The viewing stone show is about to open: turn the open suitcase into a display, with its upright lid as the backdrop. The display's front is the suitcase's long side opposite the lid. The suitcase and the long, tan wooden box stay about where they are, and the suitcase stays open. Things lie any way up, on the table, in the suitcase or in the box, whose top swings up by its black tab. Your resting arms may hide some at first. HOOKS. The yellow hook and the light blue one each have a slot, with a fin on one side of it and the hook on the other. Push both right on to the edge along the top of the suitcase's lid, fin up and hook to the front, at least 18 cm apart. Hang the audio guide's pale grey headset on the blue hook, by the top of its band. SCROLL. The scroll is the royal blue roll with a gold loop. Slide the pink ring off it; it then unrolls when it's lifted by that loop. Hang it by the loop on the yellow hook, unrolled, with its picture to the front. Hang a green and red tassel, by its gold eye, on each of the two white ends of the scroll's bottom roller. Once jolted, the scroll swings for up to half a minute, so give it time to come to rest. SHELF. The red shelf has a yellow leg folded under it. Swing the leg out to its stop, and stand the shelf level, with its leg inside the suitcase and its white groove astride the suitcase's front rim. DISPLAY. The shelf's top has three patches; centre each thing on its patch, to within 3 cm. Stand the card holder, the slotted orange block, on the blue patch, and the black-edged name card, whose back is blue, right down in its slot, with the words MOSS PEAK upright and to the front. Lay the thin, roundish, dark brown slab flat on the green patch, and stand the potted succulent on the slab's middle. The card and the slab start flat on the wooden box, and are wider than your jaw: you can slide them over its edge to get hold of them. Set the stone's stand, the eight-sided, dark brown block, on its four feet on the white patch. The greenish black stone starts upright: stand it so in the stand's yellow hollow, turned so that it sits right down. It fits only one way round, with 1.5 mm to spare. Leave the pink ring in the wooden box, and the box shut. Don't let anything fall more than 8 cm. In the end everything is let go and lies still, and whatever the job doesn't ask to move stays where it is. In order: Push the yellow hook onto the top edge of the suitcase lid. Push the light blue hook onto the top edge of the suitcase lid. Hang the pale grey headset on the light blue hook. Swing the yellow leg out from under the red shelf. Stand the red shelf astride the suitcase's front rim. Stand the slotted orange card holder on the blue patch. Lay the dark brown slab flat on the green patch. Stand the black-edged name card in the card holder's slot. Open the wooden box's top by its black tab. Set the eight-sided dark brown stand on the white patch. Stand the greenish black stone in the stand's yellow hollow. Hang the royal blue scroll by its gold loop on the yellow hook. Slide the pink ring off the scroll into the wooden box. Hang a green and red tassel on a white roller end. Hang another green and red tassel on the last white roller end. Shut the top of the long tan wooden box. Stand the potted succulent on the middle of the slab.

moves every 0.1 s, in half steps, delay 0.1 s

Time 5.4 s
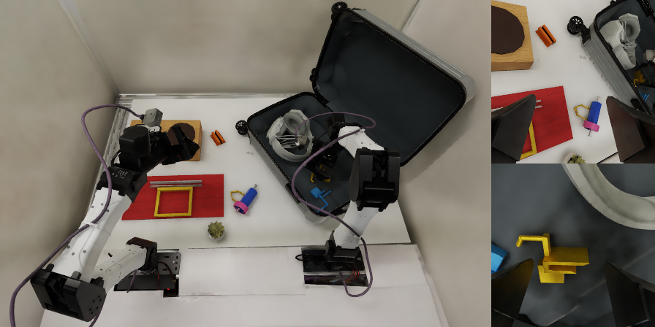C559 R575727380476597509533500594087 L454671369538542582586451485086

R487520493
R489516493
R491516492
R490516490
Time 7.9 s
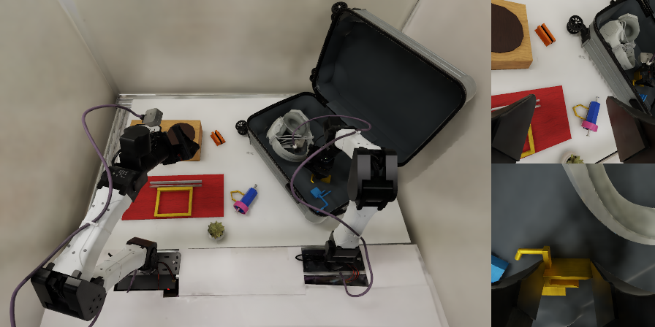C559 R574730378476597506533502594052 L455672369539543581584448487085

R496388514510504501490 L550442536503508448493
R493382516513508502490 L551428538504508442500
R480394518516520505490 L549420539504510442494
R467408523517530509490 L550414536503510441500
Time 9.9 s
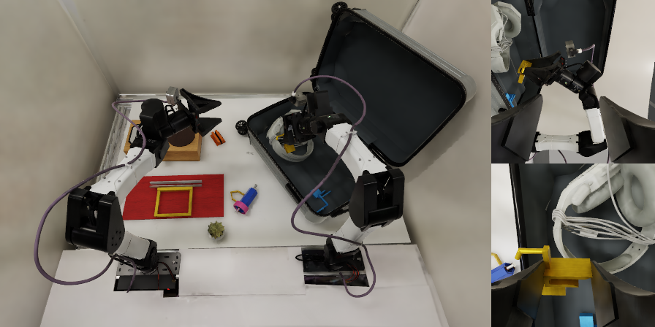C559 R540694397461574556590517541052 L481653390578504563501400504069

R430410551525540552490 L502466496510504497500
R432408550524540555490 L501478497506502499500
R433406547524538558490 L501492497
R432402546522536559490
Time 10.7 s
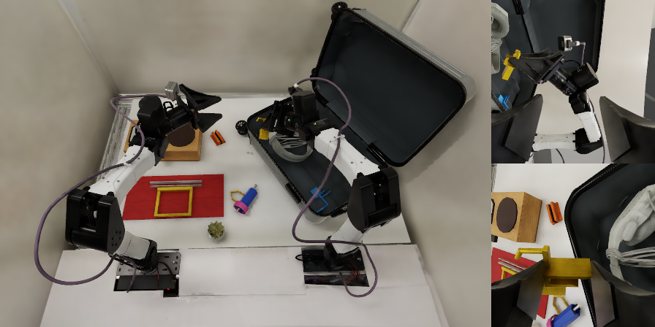C559 R521684403453554569583554515052 L482648389579500561500400500069

R439388534520528564490
R440388532519528565490
R442388528517526566490
R443390525516524569490
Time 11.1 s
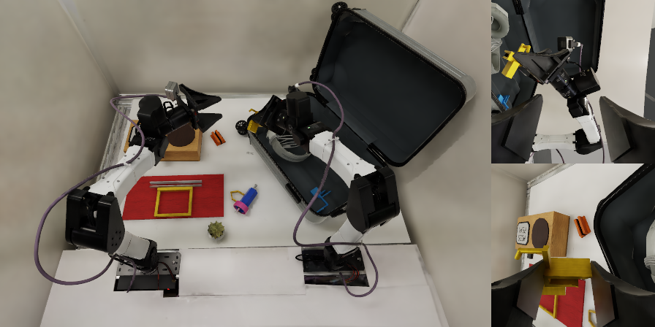C559 R512678404449543575569572506052 L482648389579500561500400500069

R448394522513522568490
R450394521513520568490
R451394519512518569490
R453400515512518569490
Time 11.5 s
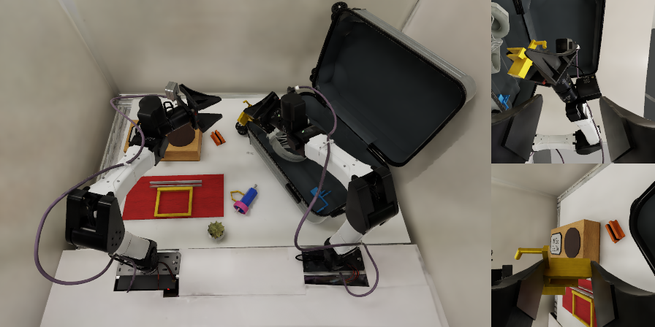C559 R505671405445530578549587500052 L482648389579500561500400500069

R468416516513514555490
R471424514511514551490
R477426516510512547490
R476426514510512547490
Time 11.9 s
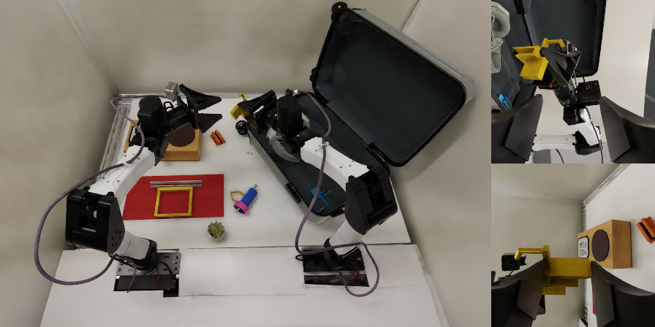C559 R500665405444521580530595496052 L482649389579500561500400501069

R481434511510508538490
R485438511511508535490
R489440509510508534490
R486440508511508535490
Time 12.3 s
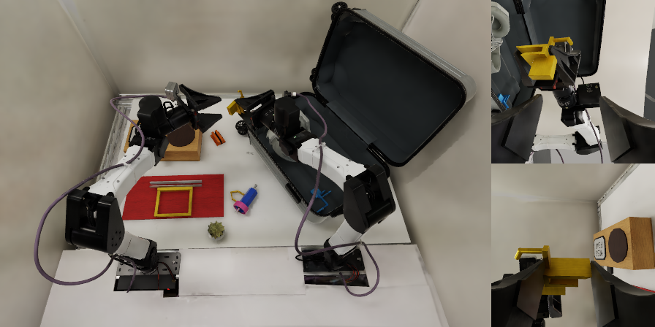C559 R497662405443516581519598494052 L481648389579500561500400500069

R482442505511508535490
R484442504511506535490
R490444506512506530490
R495446507512506525490
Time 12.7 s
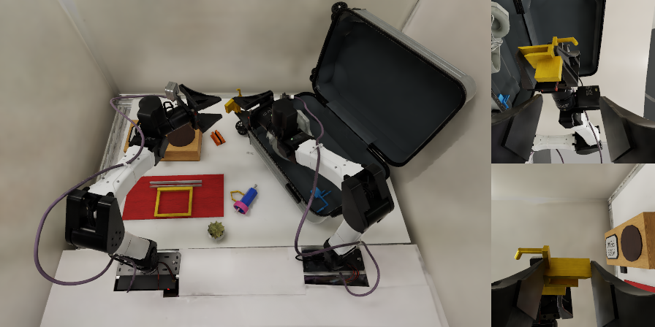C559 R495661404442512581510599492052 L481648389579500561500400500069

R499450510514508520490
R498454508514508517490
R498456508513506515490
R499456507515506514490
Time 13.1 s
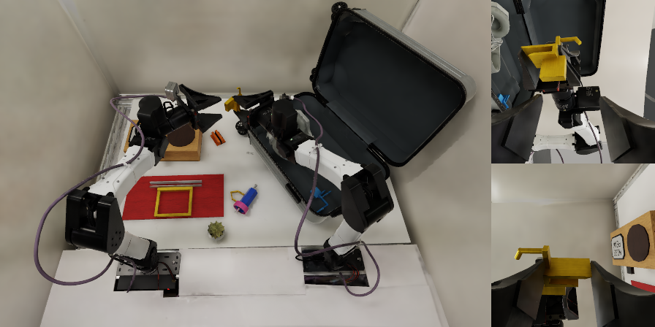C559 R495659404443510581506600492052 L481648389579500561500400500069

R499460507514504513490
R501464506512504509490
R501472502508502507490
R500480500506502503490
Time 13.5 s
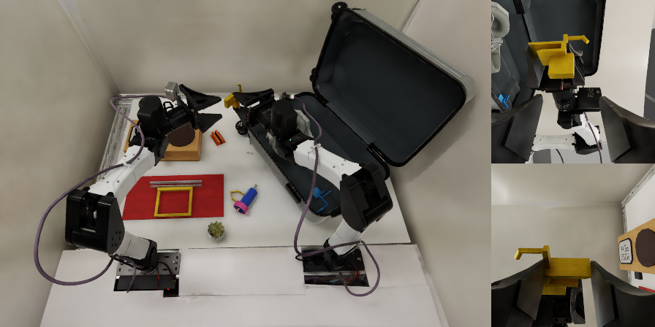C559 R495656405444504583502600496052 L481648389579500561500400500069

R499486498
R499492498
R500496500
hold
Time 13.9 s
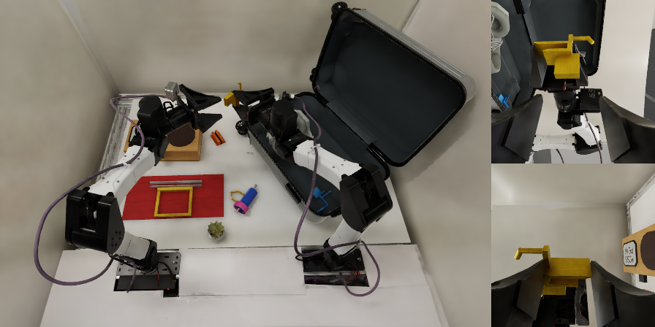C559 R494655405445502583501600498052 L481648389579500561500400500069

hold
L502504508
L505506513499500498500
L513508523
L520510532498500497500
L524510539
L525500541
L520484539504496495500
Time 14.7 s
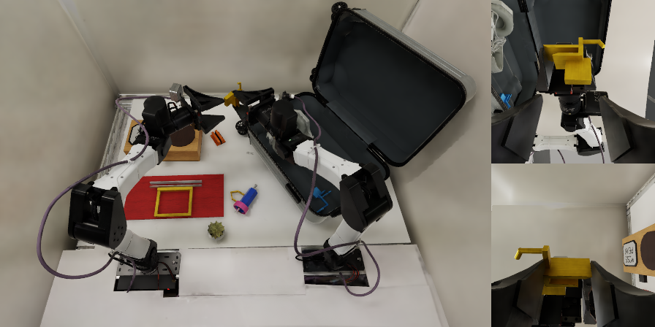C559 R494655405445502583501600498052 L485653392580503560501400504069

L513474532506494494500
L510476529506494494500
L512482530503496494500
L513484532502496495500
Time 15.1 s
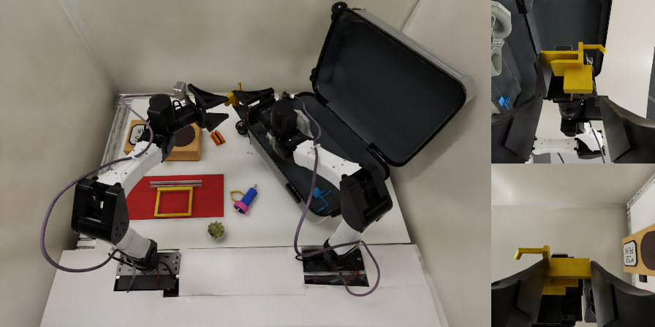C559 R494655405445502583501600498052 L487651393580501560500400502069

L514486533502496495500
L513486532502496496500
L510484526502496496500
L507484524502496495500
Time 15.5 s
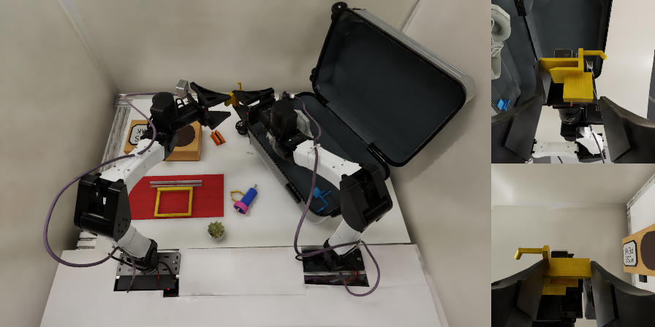C559 R494655405445502583501600498052 L489651395580501560500400501069

L502486520502496495500
L500488521500496496500
L500488521
L502488520
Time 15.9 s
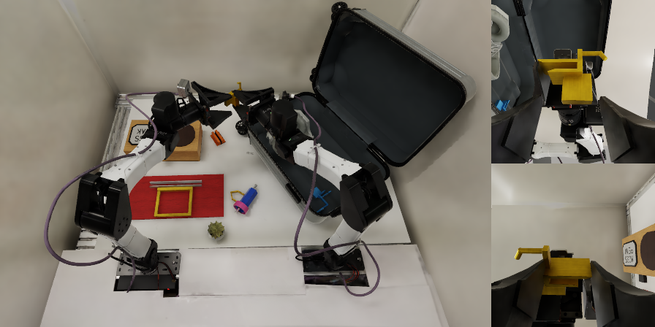C559 R494655405445502583501600498052 L489651396580501560500400501069

L503490517
L501492511
L500494504
L498496501
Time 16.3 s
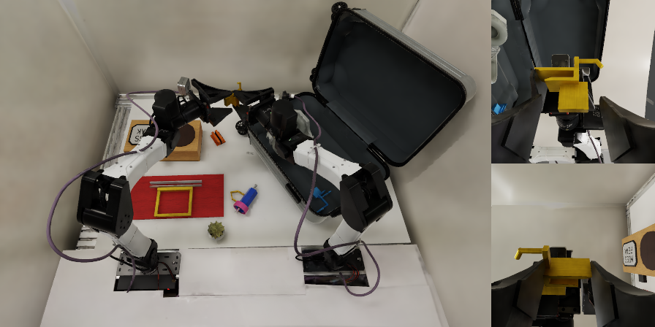C559 R494655405445503583501600498052 L489650398579500562499400502069

hold
hold
hold
L502500499500500500460
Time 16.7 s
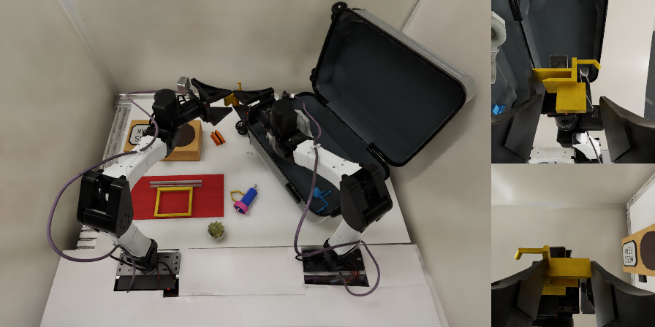C559 R494655405445503583501600498052 L489650398579499562498400501069

L502500499500500500460
L500500500500500500460
L500500500500500500468
L500500500500500500468
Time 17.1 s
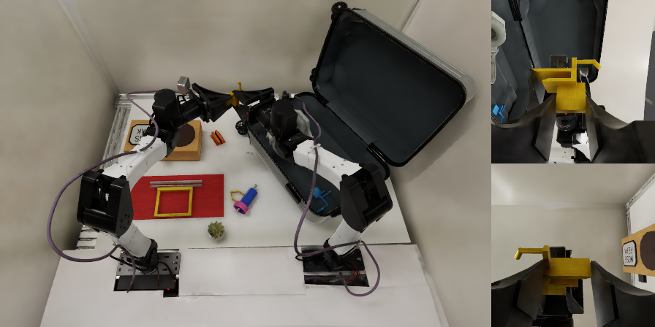C559 R494655405445503583501600498052 L489650398579499562498400501032

L500500500500500500468
L500500500
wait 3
R500498500501500502520
R500498500501498502520
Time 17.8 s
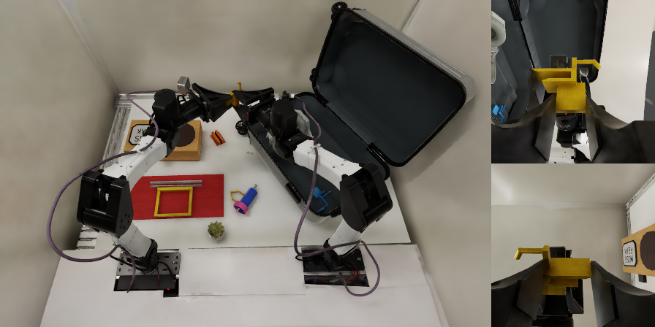C559 R494655405445503583501600498052 L489650398579499562498400501032

R500498500501498502519
hold
hold
hold
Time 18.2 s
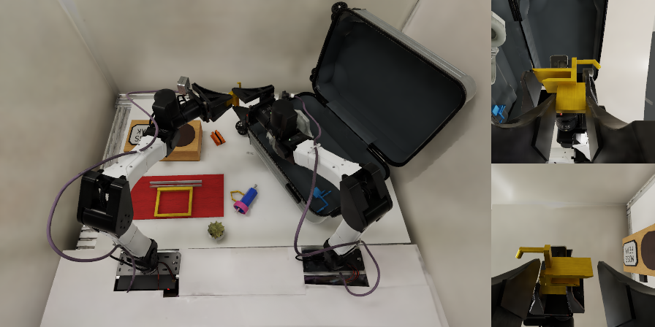C559 R494654405444502583501600498071 L489650398579499562498400501032

hold
R511504482
R520504470
R527506459
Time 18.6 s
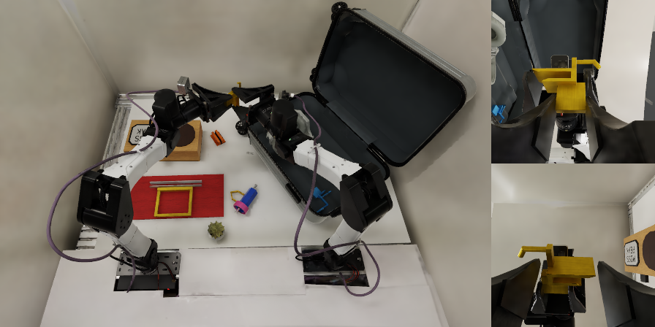C559 R494654405444501583501600499071 L489650398579499562498400501032

R525506463
R523506468
R522512474
R522522474495502498500
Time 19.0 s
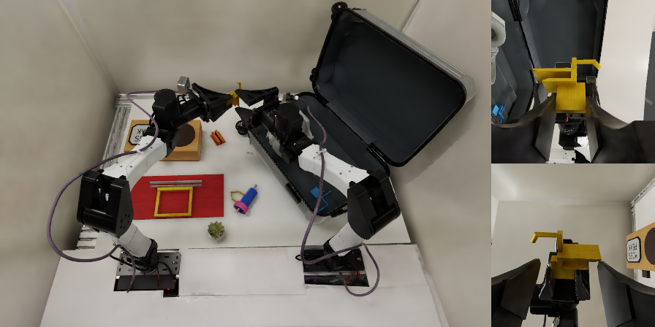C559 R497652400443499582500600501071 L489649398579499562498400501032

R523522476494502497500
R522518478495502498500
R523520480495502498500
R523526480494504497500
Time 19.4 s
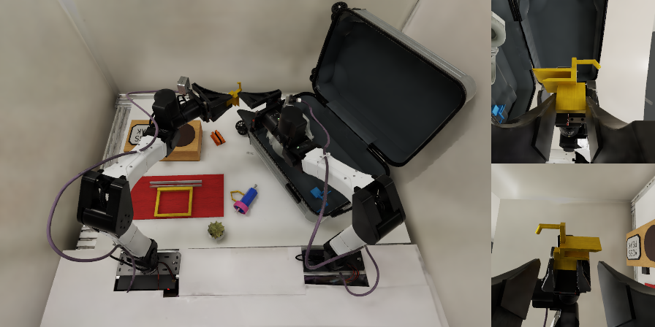C559 R499651397443499582499600501071 L489649398579499562498400501032

R521528484494504497500
R517526490494504497500
R512524493494502497500
R511526496494502497500
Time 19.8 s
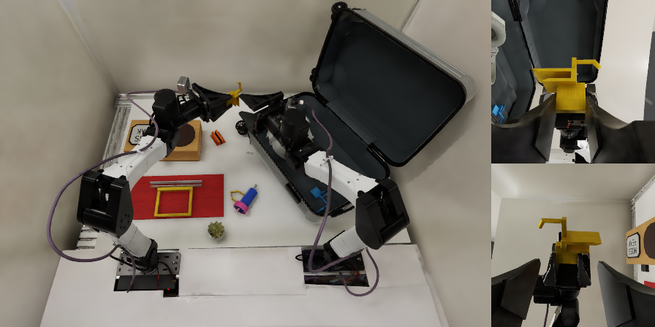C559 R500651395443499582499600501071 L489649398579499562498400501032

R511528496494502497500
R511528496494502497500
R510522497494502497500
R507512501
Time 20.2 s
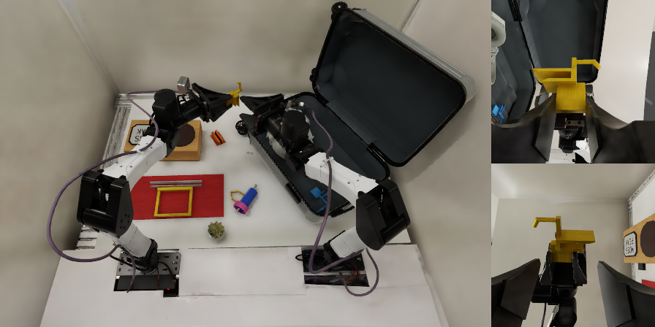C559 R501654395444501583500600499071 L489649398579499562498400501032

R505506502
R503508501
R501510502
R500510500
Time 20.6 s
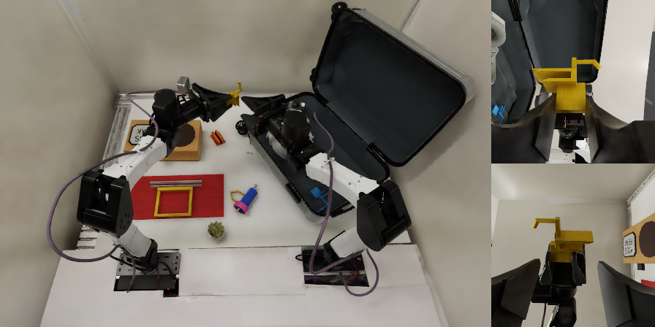C559 R501653395444501583500600499071 L489649398579499562498400501032

R500506500
hold
hold
hold
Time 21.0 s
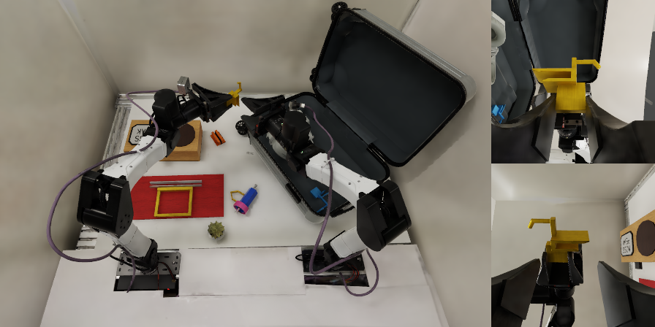C559 R501655395444502583501600498071 L489649398579499562498400501032

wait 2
R501502493502498492500 L504512495503504510490
R503506485506496483500 L508520493504508519490
R506512474513490470500 L515536487506516531490
R507518464518486458500 L520544482508524539490
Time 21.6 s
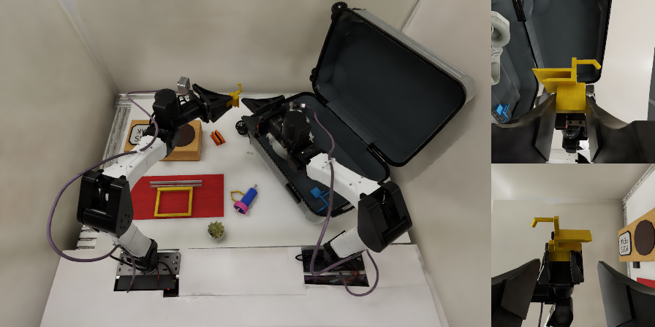C559 R502654394444503583505600499071 L489651398579503561504400501032

R509526458520482450500 L525556475509532545490
R508532457522480446500 L525568467507536549490
R507540455521478444494 L520574459507540549490
R508544454523478443494 L516576452507542549490
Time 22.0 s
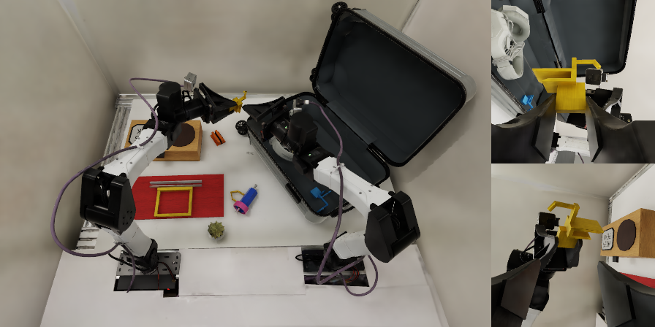C559 R504655387439507579525596510070 L492657396584518552524403495032

R508546454523476443494 L512574445508546546490
R510546453523474443500 L509574440507548544490
R513544454524474445500 L505572435507552540490
R513546454524472445500 L501570428505554536490
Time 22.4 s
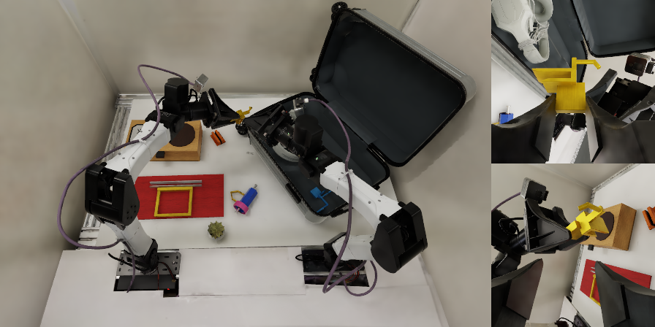C559 R506659381434514574545586524064 L494666391586534538543411484032

R512548452525470447495 L498568423503556533490
R513548454528470448495 L497564417502558531490
R513550454528468448495 L493558414501562527490
R516550454527468450500 L490554409499564523490
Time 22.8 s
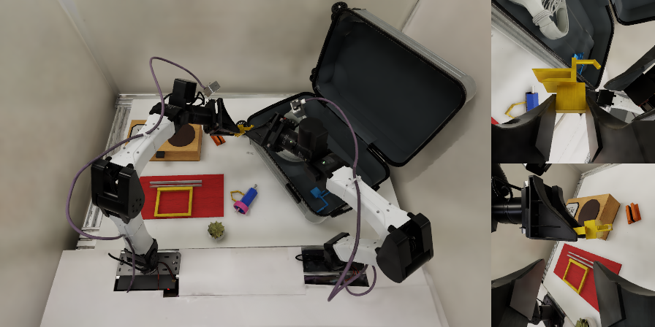C559 R509663374429521567559571540059 L494675384585549520553420470032

R515548457528466452500 L486550407496566518490
R515550457528466452500 L485546400494566515490
R512550461529464454500 L488530417491550508490
R511552462529464454500 L491514436488534500490
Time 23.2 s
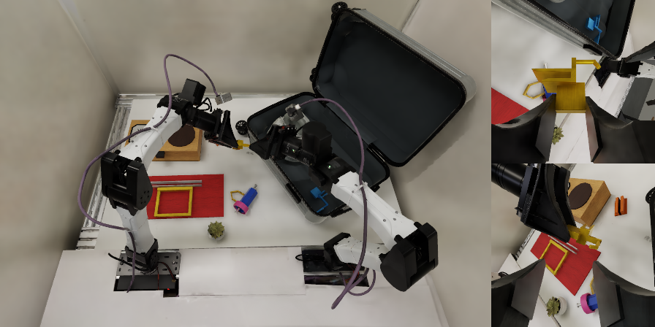C559 R511668368425528560564552556058 L492683375581559499552428455032

R510552465530464455494 L495498455490520494490
R508552466532462454494 L499490466491514492490
R505552472533462456494 L503486473490510490490
R503550477534462458500 L504486475490508490490
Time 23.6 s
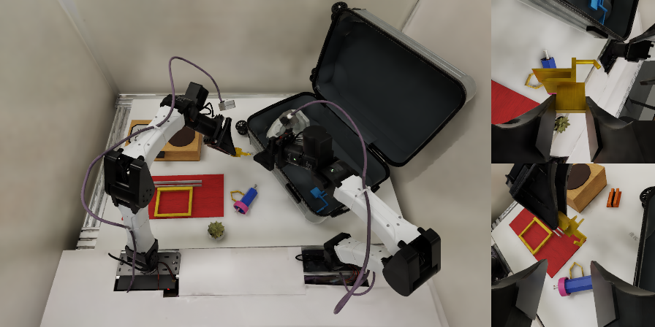C559 R514673363423534554563530571052 L491684371579561493551428452032

R503550485535464460500 L504486479490506490490
R500546488537462460500 L504490486493504492490
R496540493538462462500 L502494492494502494490
R492536498539462464500 L501496497
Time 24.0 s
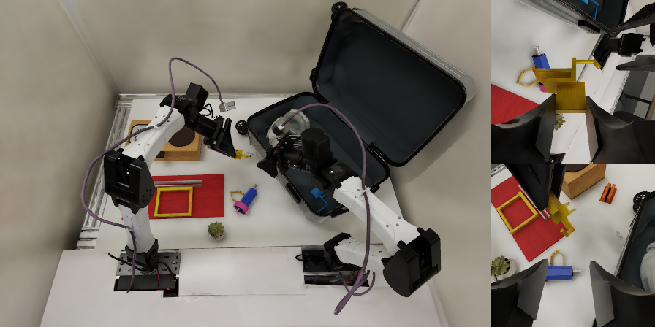C559 R516678363423540550556506582051 L492682369581557489546425453032

R485534502539462467500
R478536506540462468500
R472534507538462469500 L498502504
R468526509536464475500 L498504504
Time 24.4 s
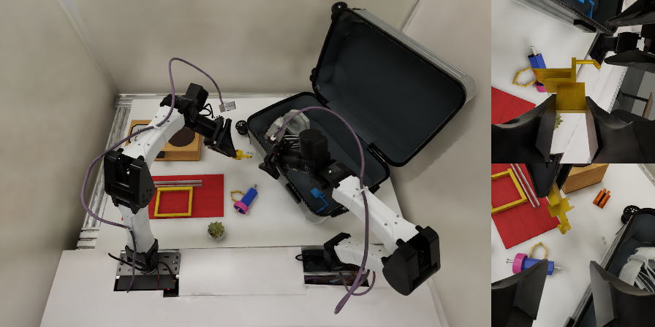C559 R515681363422542546544483588051 L492682368582556488545424454032

R468516509533468481500 L498502504
R466506510532472487500 L498504504
R466500510529472490500 L498504504
R464500509527472491500 L498502504
